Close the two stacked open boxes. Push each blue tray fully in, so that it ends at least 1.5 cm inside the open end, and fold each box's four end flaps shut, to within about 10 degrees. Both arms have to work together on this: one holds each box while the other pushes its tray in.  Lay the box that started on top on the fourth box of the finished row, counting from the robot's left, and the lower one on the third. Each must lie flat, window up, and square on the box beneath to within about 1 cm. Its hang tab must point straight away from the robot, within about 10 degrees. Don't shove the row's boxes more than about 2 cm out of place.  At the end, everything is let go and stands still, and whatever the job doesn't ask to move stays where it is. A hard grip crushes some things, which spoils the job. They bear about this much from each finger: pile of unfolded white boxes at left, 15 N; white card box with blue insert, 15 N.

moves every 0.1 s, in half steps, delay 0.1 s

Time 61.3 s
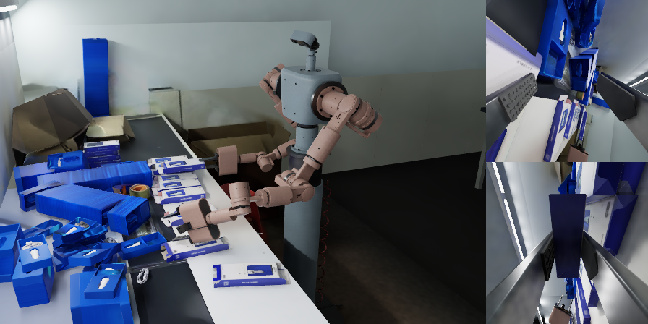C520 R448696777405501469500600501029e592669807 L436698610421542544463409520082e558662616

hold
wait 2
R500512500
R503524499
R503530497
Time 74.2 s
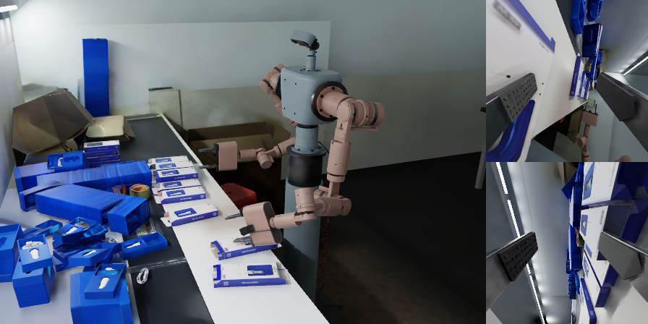C520 R448690778405500469499600500081e593669809 L492700613425541551466409524082e595682626

L508504501e491500507
L508504501e488500509
L506504500
L506506500
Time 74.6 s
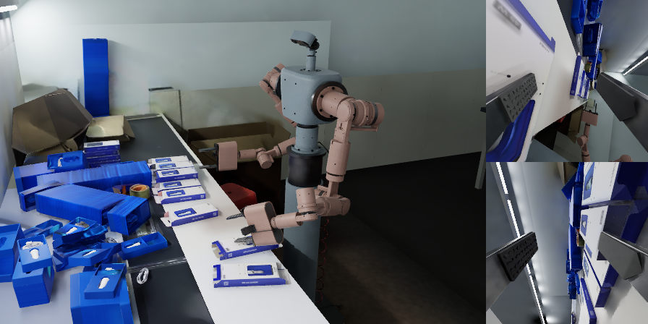C520 R448690778405500469499600500081e593669809 L494700613425541551466409524082e595682627

L504504499
L504504499
L504504501
L504504501
L502506501
L502504501
L503504499
L503504499
L506504502
L508506503
L519506507498502499500
L529506508
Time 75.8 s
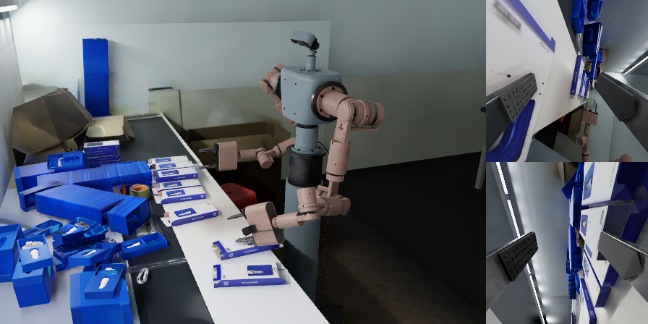C520 R448690778405500469499600500081e593669809 L495700614425541551466409524082e596682627

L532506512
L530506511
L530506511e506504519
L532506512e501504520
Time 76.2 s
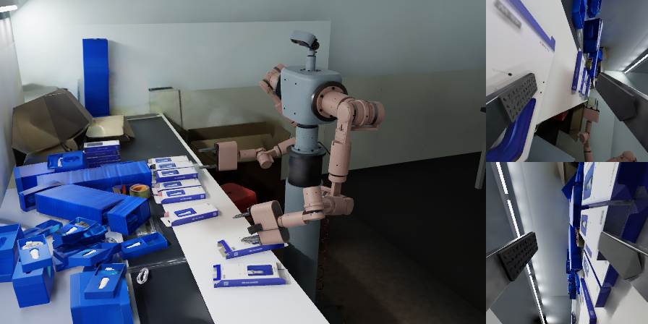C520 R448690778405500469499600500081e593669809 L500700615425541551467409525082e599683630

L528506510
L523506508
L519506507
L527466484501502498471
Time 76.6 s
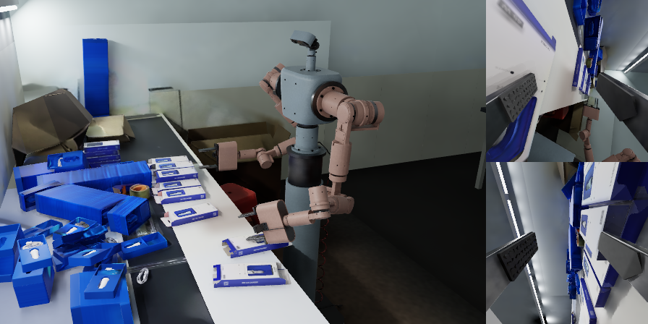C520 R448690778405500469499600500081e593669809 L505700617425541551467409525082e600683632

L540426461501502498471e487490453
L523444466498500499487e484492467
L503480486
hold
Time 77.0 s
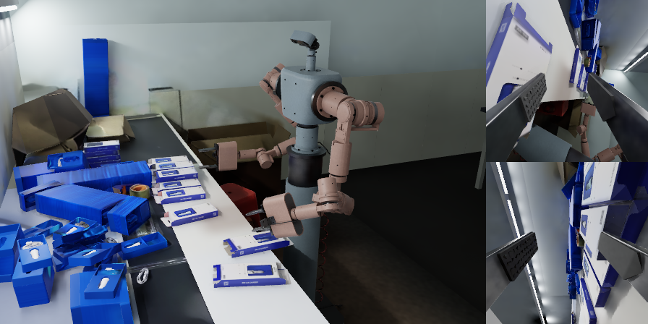C520 R448690778405500469499600500081e593669809 L510692612426543552465410525055e599682628

hold
hold
L504500501501500503500e502502505
L517506506506498506500e509504522
L532514512513494511500e518508545
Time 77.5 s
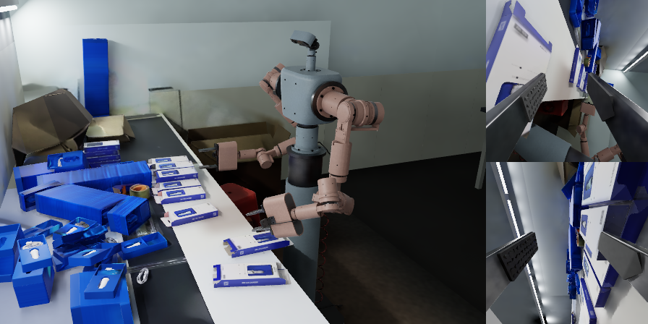C520 R448690778405500469499600500081e593669809 L511692612425541552466409524054e600683629

L550520514519488518500e526510569
L567520516522480523500e531510586
L579522516521474525500e535504598
L591522514518468526500e535498602
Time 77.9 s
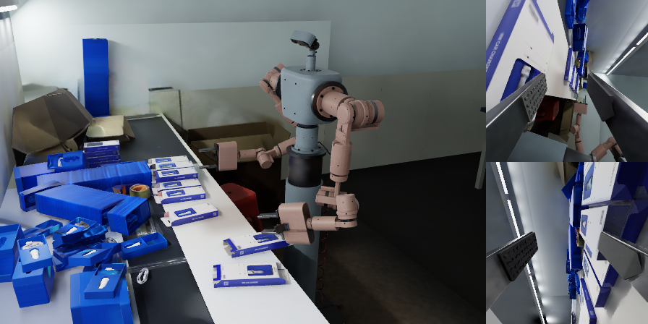C520 R448690778405500469499600500081e593669809 L522696615416524548478403511054e605684643

L600520511516462525500e533492603
L605516508511458521500e528486599
L602512507505460517500e525482590
L593510506500464511500e520482575
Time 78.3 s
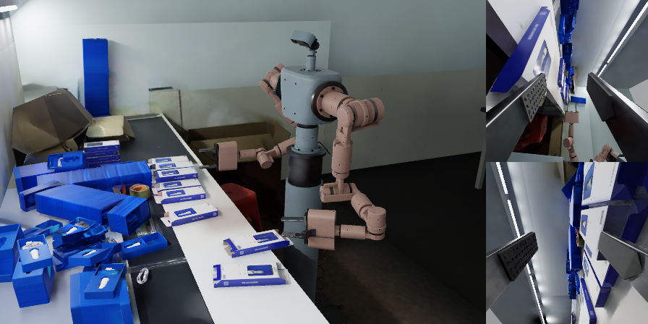C520 R448690778405500469499600500081e593669809 L542699616403505525495400500054e611683662

L575506506499470508500e513484558
L545504504501480504500e506488536
L518502502502492501500e503494516
L504500501
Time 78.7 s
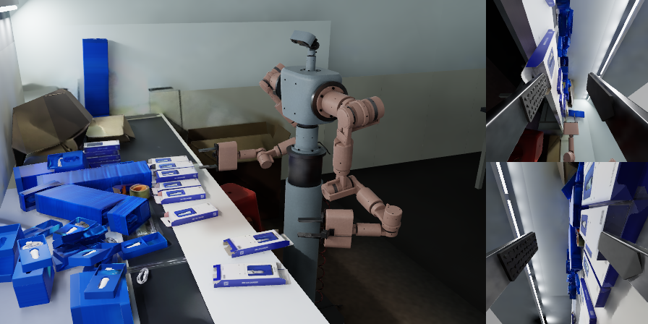C520 R448690778405500469499600500081e593669809 L555700617400501507499400499054e613680672

hold
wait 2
L498512499
L497524501
L496528501
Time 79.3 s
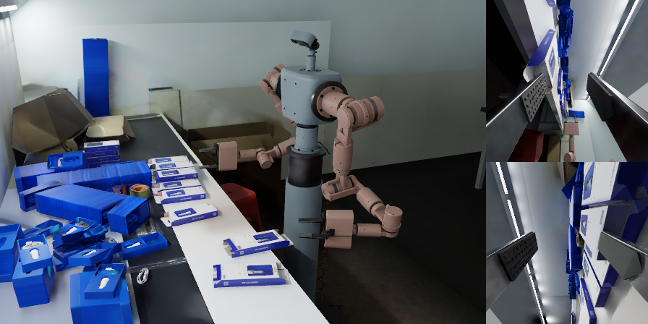C520 R448690778405500469499600500081e593669809 L555702618400500507500400499054e614680673

L496528501
L498520499
L496520499e488504487
L496526499e486506484
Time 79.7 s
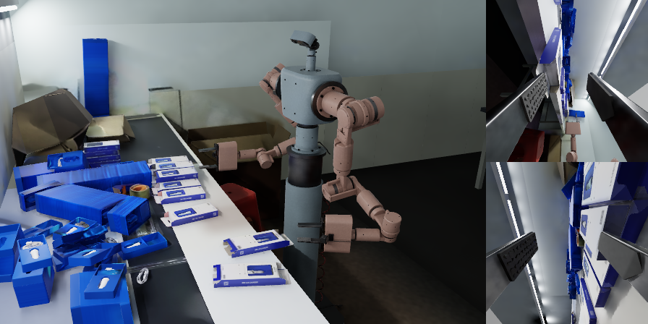C520 R448690778405500469499600500081e593669809 L555707618400501507499400499054e614680671

L494528498497500501500
L496528499
L496520499
L487512500
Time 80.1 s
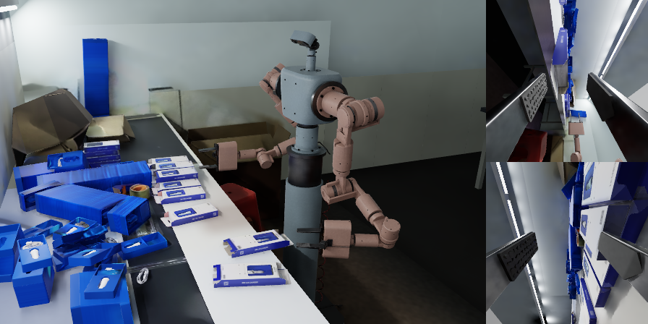C520 R448690778405500469499600500081e593669809 L554712618400500508500400500054e612681669

L476510502
L471510502
L480508501
L480504501e474500497
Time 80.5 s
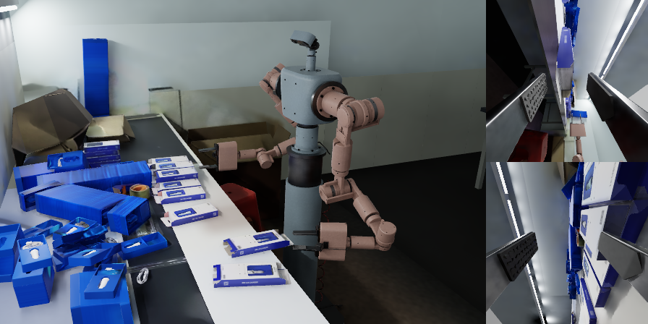C520 R448690778405500469499600500081e593669809 L550714618400500508500400501054e610681668

L473500503e467500498
L468498501
L470498502
L470500502
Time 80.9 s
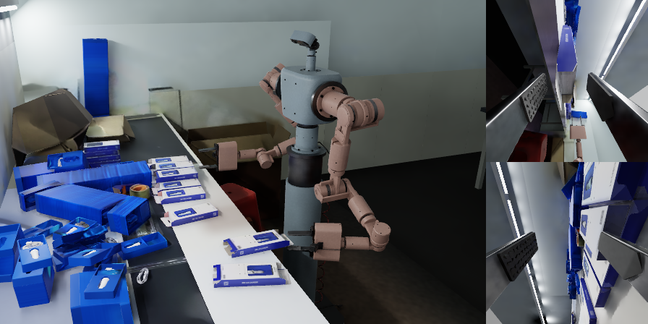C520 R448690778405500469499600500081e593669809 L545715618400500508500400500054e605681668

L469500504
L478498503
L478498503
L474500501e469496497
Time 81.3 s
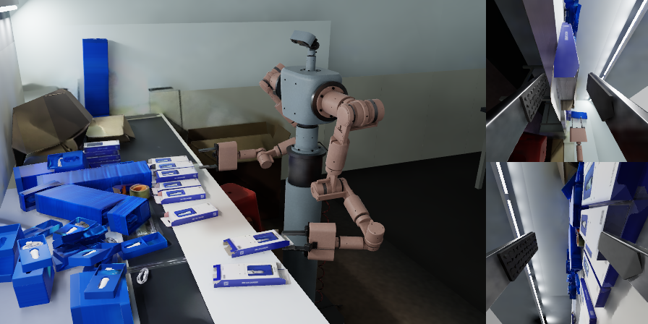C520 R448690778405500469499600500081e593669809 L540715619400500508500400500054e601681669

L470500502e465496498
L470498500
L470498502
L469500504
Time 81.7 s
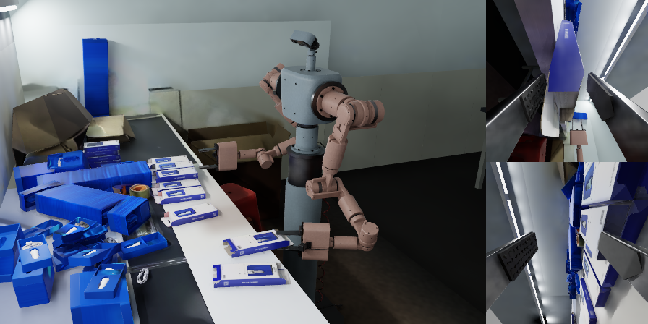C520 R448690778405500469499600500081e593669809 L535715619400500508500400500054e596680669

L478500501
L491498501500500500495
L498500499500500500495e487498495
L500500500500500500495e489500496
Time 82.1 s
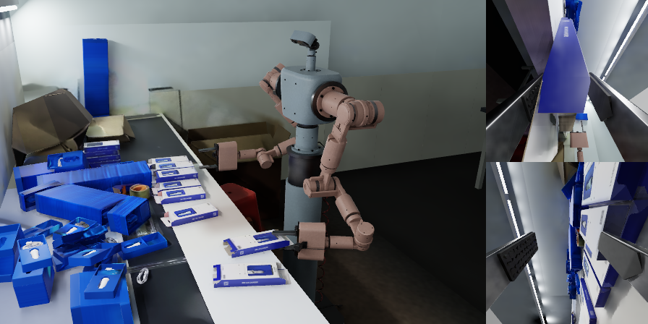C520 R448690778405500469499600500081e593669809 L531715619400500507500400500051e594679669

L498498499500500500495
L500500500500500500495
L500500500500500500495
L500500500500500500495
